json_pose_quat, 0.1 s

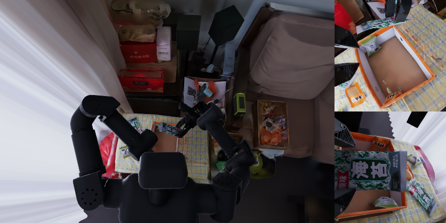R 354 -63 153, -40 57 -71, 87 -1 -50, 73. L 268 71 225, 40 -17 -90, -71 56 -42, 29. Camera 38 -21 1417, 33 2 -94, 7 -100 0
{"right": {"position": [0.354, -0.063, 0.153], "rotation": [0.377, -0.711, -0.592, -0.030], "gripper": 0.073}, "left": {"position": [0.268, 0.071, 0.225], "rotation": [0.145, -0.437, 0.872, -0.167], "gripper": 0.029}}

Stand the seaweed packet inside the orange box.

{"right": {"position": [0.332, -0.017, 0.165], "rotation": [0.439, -0.760, -0.479, -0.023], "gripper": 0.068}, "left": {"position": [0.273, 0.076, 0.235], "rotation": [0.174, -0.399, 0.878, -0.196], "gripper": 0.028}}
